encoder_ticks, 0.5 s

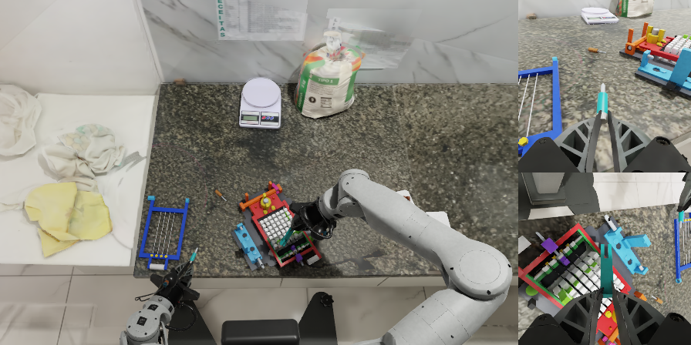R joints 23 -38 -39 -100 -1 -40 38, 400 -113 154, -2 49 -87, 20 86 48, 13. L joints 132 -93 -109 -128 7 19 -41, 328 194 57, 82 -34 -47, -38 -93 2, 10. Camera 8 12 1236, 47 -2 -88, -2 -100 2
2305,1620,1607,906,2038,1596,2476,13,3554,986,813,596,2124,2261,1577,10

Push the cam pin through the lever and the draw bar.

2325,1651,1607,800,1871,1613,2475,0,3556,1011,854,624,2086,2146,1506,0
